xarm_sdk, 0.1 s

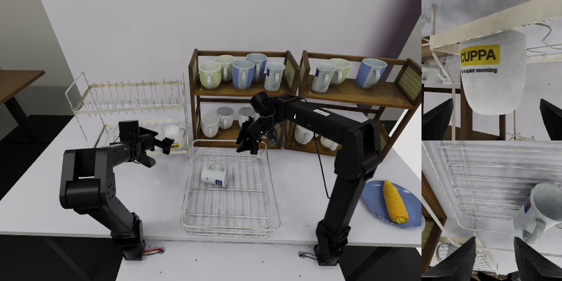R 310 -37 143, 12 54 -83, -99 5 -11, 38. L 379 256 125, 79 -44 -42, 49 87 1, 87. Camera -322 50 704, 76 2 -65, 2 -100 0
right.set_servo_cartesian([310.3, -36.9, 143.4, -172.3, 32.9, -88.9])
right.set_gripper_position(367)
left.set_servo_cartesian([378.6, 256.1, 125.0, 178.2, 65.3, 149.0])
left.set_gripper_position(841)

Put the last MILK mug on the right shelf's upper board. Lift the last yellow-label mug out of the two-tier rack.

right.set_servo_cartesian([283.7, -2.9, 136.8, -194.4, 30.6, -111.6])
right.set_gripper_position(370)
left.set_servo_cartesian([378.5, 256.1, 124.7, 178.2, 65.3, 149.0])
left.set_gripper_position(847)
